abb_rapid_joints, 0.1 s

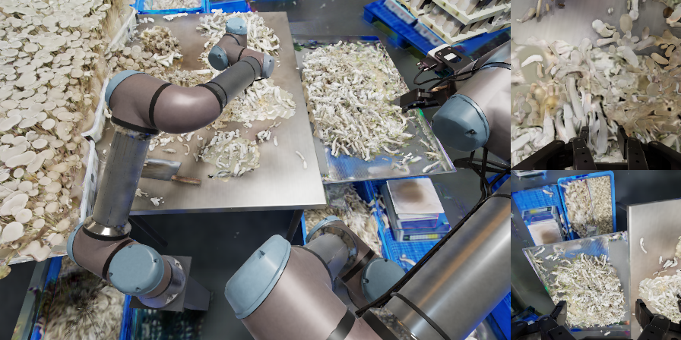R joints 44 -126 110 -94 -71 -40, 374 -375 428, 47 -2 -88, 3 100 0, 88. L joints 68 -38 56 -108 -90 -37, 798 124 47, 0 0 -100, -28 96 0, 41. Camera -109 2 931, 50 3 -87, 6 -100 0
T_ROB_R: MoveAbsJ [43.9,-125.7,109.8,-94.2,-71.0,-40.4], vmax, fine, tool0;
T_ROB_R: g_MoveTo 87.6;
T_ROB_L: MoveAbsJ [68.1,-37.7,55.9,-107.7,-90.0,-37.5], vmax, fine, tool0;
T_ROB_L: g_MoveTo 40.9;

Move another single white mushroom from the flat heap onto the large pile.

T_ROB_L: MoveAbsJ [67.5,-44.1,63.7,-109.1,-90.0,-38.1], vmax, fine, tool0;
T_ROB_L: g_MoveTo 40.7;
